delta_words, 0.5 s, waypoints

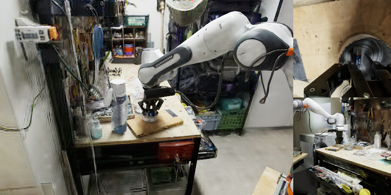R 27 530 870, 2 100 -1, -95 2 -32, 22. Camera 564, 0 44 90, 100 -1 0

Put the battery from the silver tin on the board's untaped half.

R right 4 down 6 near 1 ccw 1 tipleft 1 close 22
